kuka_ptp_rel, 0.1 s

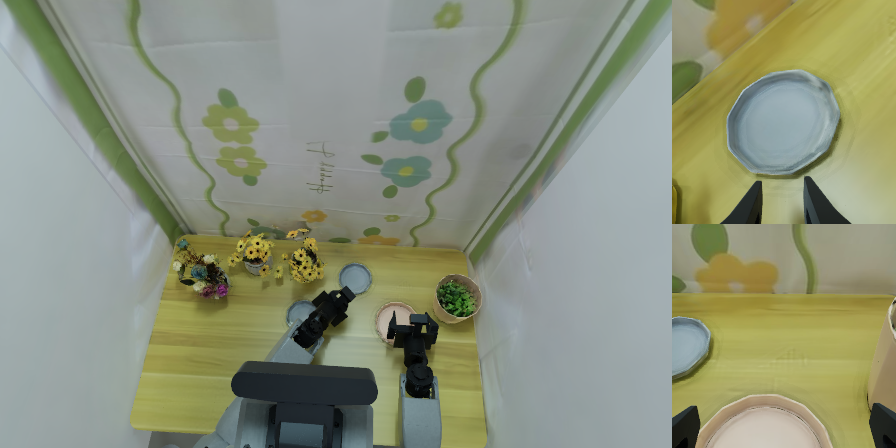R joints 31 -4 -3 125 -4 -27 1, 440 -251 136, 92 0 -39, 0 -100 0, 89. L joints -5 10 -31 -105 -17 35 12, 515 -54 75, 73 -43 -53, -64 -72 -29, 22. Camera 64 -33 1323, 49 1 -87, 5 -100 2

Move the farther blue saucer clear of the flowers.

L: PTP_REL {A1 1.34, A2 -0.55, A3 -0.89, A4 1.58, A5 -0.22, A6 -0.07, A7 0.53}
L: GRIP(21.9)
